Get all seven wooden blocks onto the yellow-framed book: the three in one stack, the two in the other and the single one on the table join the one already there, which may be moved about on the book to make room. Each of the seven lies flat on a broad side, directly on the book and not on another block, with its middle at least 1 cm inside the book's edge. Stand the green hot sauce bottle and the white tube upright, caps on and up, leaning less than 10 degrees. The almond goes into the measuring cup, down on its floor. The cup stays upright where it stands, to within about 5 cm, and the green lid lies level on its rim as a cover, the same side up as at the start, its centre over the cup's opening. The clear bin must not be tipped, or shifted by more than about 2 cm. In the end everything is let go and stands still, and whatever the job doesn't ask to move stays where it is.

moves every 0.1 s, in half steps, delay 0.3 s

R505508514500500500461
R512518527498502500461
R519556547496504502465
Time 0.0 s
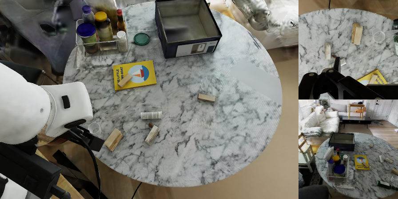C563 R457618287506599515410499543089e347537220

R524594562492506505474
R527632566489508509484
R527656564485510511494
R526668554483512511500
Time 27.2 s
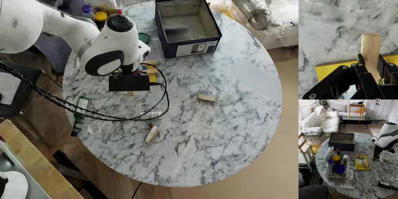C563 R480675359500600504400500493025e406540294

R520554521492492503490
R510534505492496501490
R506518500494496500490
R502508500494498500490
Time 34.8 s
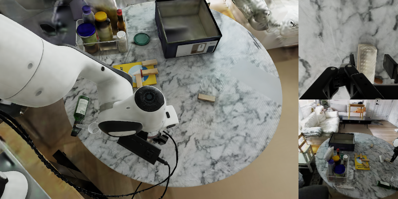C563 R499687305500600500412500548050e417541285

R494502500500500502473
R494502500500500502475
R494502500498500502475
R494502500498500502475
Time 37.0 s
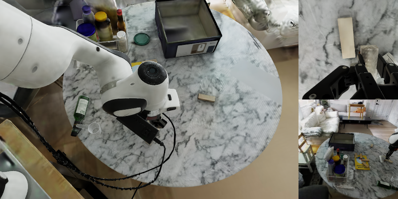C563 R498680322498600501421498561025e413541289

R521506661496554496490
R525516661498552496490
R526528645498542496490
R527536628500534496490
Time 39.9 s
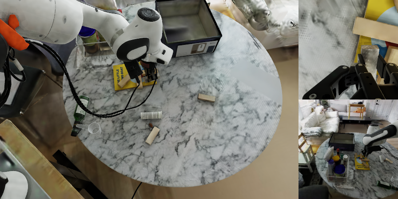C563 R497687374499600501461499592025e414562313

R512508505
R512508505502498496514
R513508507502498496509
R512508505502498496509
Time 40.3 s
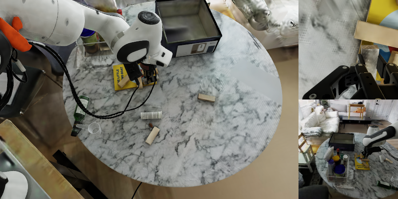C563 R497689373498600500461499592025e414563313

R508508505
R506506502
hold
hold
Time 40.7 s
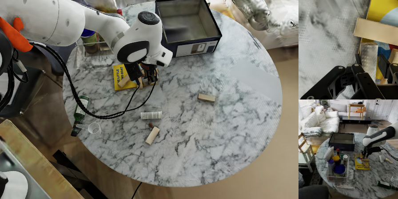C563 R498689374499600501461499592033e414563313

hold
hold
hold
hold
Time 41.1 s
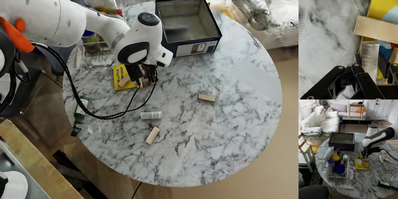C563 R498690374500600501461499592033e415564314

R498474500
R498450500
R497426484500498500500
R495408464498494502500
R492408412496482502516
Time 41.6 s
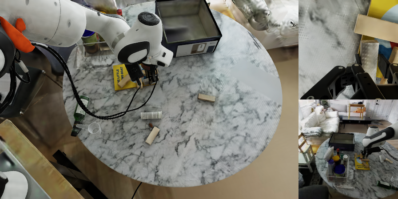C563 R499689375500600501460499592033e415563313

R489414366494472502516
R484434327494460504513
R480450307494452504500
R478464303496446502500
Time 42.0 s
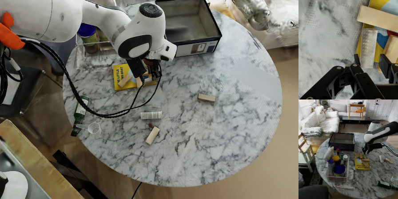C563 R502679372502600503456498590041e414558310

R474476305498442502500
R473486313498442500500
R471492320500444500500
R473498342500452500500
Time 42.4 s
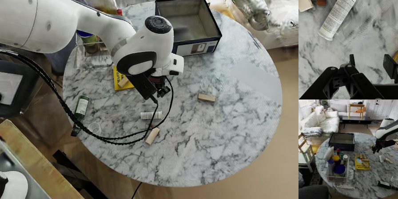C563 R505673346500600501436499577050e414547298

R472504362500462500500
R475504400500474500500
R475506430500482500500
R477500463500488498500
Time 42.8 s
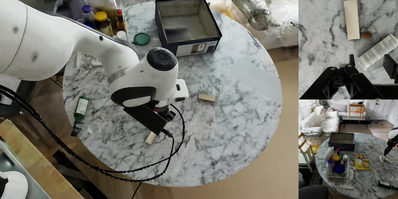C563 R505674323499600501420499559050e414541288

R479496485500492498500
R480492495
R482490497
R483488493
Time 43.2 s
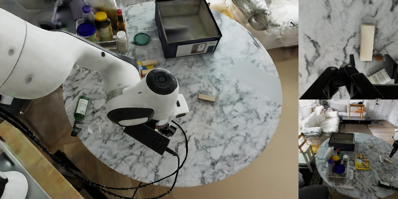C563 R505676309499600500414499550050e414539284

R483488491
R485488491
R488490495
R494494496
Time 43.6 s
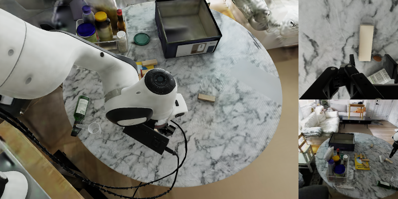C563 R504676310499600500413499549050e414539283

hold
hold
R504504500
R504504500
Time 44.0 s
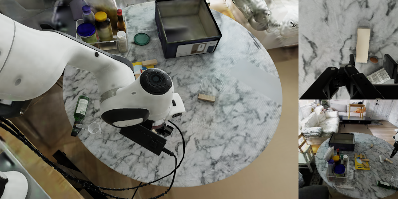C563 R502675309499600501412499548050e412537282

R504504502
R504504502
R504504502
R504504502
R504504502
R504504502
R504504502
R504504502
R504502502
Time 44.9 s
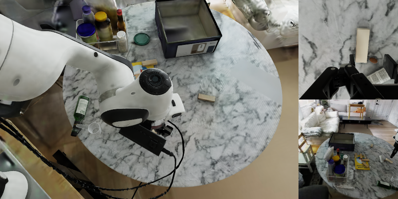C563 R502675309499600501413499548050e412537281

R504500502
hold
hold
hold
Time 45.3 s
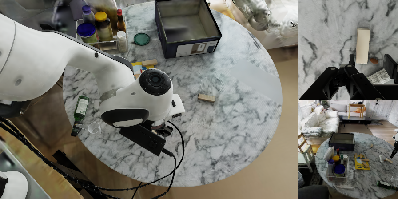C563 R502675308499600500413499549050e412537282

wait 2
R500530500
R502558502500502502500
R504580502
R506590504502504500500
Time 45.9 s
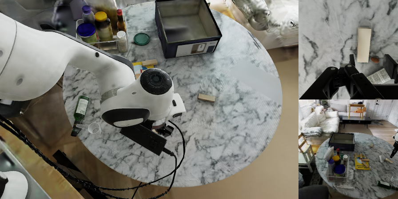C563 R502675309500600500413500549050e413537282

R508582503
R508568503
R510542503
R510520503
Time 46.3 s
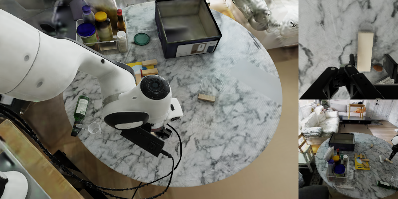C563 R502685309499600499414500550050e417542286

R508504501506498500500
R506498502506496500500
R504496502506496500460
R502498500504496500460
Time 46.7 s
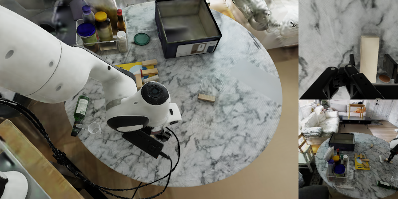C563 R502692309499600498414500551050e421546289

R500498500504498500460
R498498500502498500464
R496498502502500500473
R496498500500500500475
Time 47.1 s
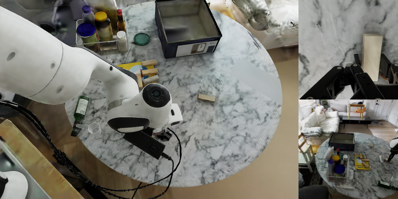C563 R503692309499600500414500550032e421546288

R494474502500504500475
R494450504500508500475
R483424539500518502490
R469404572498526502490
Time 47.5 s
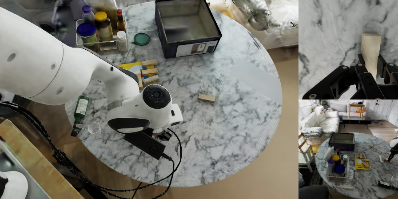C563 R503692309500600501413499550025e421546288

R450408616496536504490
R440422645496544504490
R437446657494552504490
R441466657492558505490
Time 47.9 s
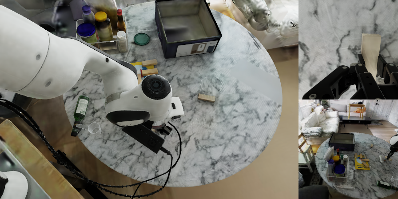C563 R503684316501600503417499556025e417543287

R447484652492562503490
R455496652490562503490
R461510651490562501490
R465520655488560501490
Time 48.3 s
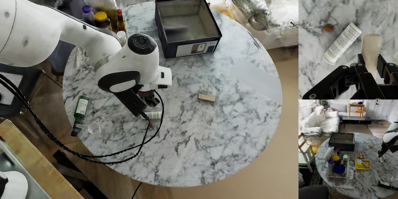C563 R493674342500600505433496574025e409541292

R467532657488556501490
R469540659488552501490
R476548642490544501490
R481556626490536501490
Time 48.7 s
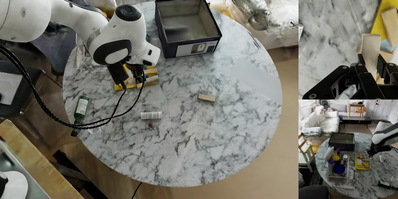C563 R484673367500600506456495590025e405545301

R494560583490526501490
R501560548492518501490
R508544522492512501490
R507528508492510501490
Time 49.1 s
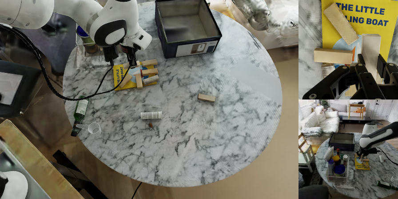C563 R478679388500600504474496596025e404554312

R506512504494508500490
R504504500494508500490
R502502498494506500490
R502504496494506500490
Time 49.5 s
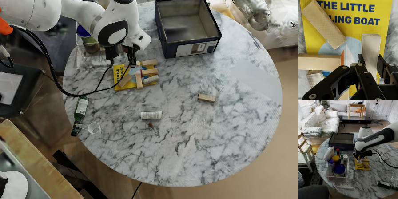C563 R478685393500600503477497597025e405560317

R502506496494504500490
R502506496
R502504498
hold
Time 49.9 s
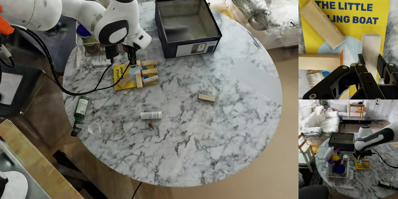C563 R478684393500600503479497598025e405561317

hold
hold
hold
hold
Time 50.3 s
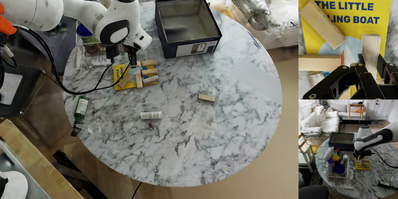C563 R479685393499600501480499598025e405562318

hold
hold
hold
hold
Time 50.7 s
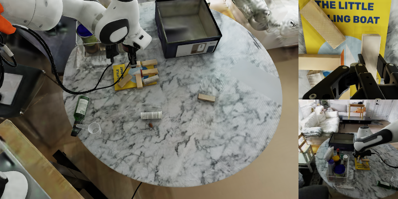C563 R479685393500600500480500598025e405562318

R500508498
R502518498
R502528498
R502534498
R502528502
R504518506
R505510510
R507506512
R507504512506500498514
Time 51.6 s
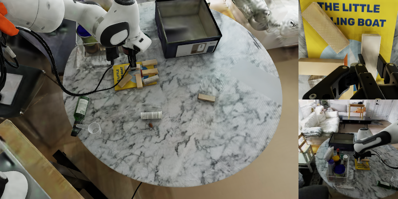C563 R478689391499600498480501598025e405564319

R505506510506500500509
R503480508504500500509
R500452504
R518428495502502500500
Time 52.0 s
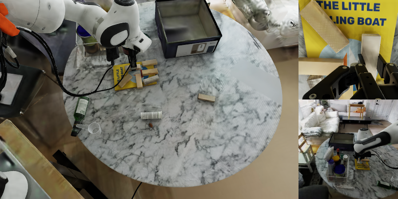C563 R479689392500600499480501598028e405564319

R533410480500504500500
R573412449496510496516
R609420426493514492516
R638440410493520486513
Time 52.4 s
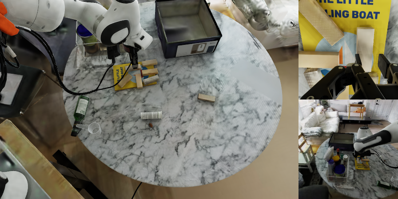C563 R481685394502600502480499598033e406563318

R650458405493524484500
R654474407493528480500
R656484415494530478500
R663496422494530476500
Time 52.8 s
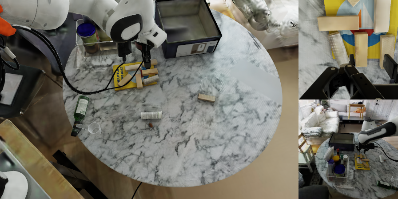C563 R499674385508600501488500599050e409561315

R667502426496530472500
R671510428496528472500
R673514428498526474500
R662518436498520478500
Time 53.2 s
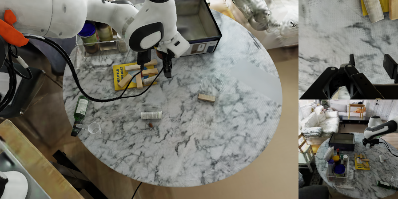C563 R519671372516599499501501600050e415563313

R652520443499516480500
R620520463499512486500
R591518480499508488500
R552512498498504494500
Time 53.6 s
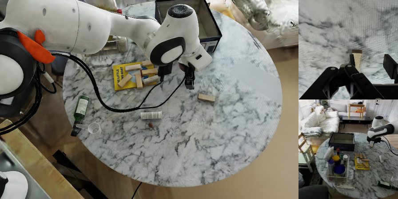C563 R546672358528596495516500599050e425574311

R525504508
R507498512
R501494508
R498494502
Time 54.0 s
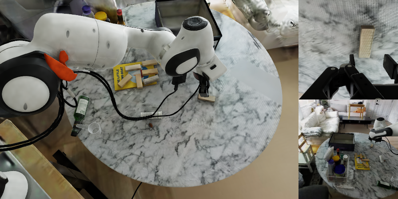C563 R560676353534594494521499598050e433583309

R498494500
R500496498
hold
hold
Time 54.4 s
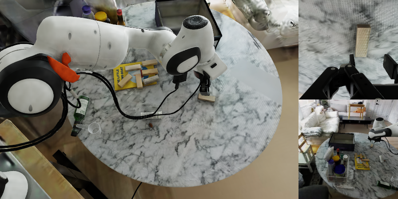C563 R560676354534594494520499598050e433585309

hold
hold
hold
hold
